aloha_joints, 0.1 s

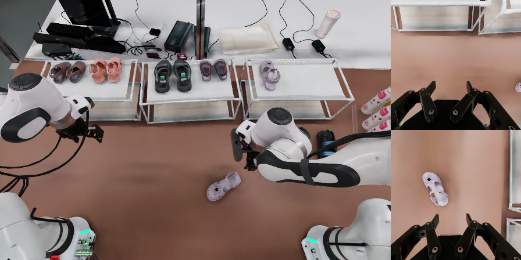R joints 86 -6 -42 -147 2 145 -53, 318 -197 138, -3 11 -99, 99 11 -1, 77. L joints -49 -40 32 -155 22 117 -35, 335 438 253, 0 0 -100, 4 -100 0, 83. Camera 6 6 1012, 46 2 -89, 3 -100 0
[-0.862, -0.707, 0.556, -2.704, 0.376, 2.036, -0.616, 0.97, 1.500, -0.099, -0.739, -2.557, 0.035, 2.533, -0.929, 0.90]

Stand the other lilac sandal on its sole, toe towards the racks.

[-0.862, -0.707, 0.556, -2.704, 0.376, 2.036, -0.616, 0.98, 1.587, -0.012, -0.667, -2.554, 0.007, 2.546, -1.084, 0.98]
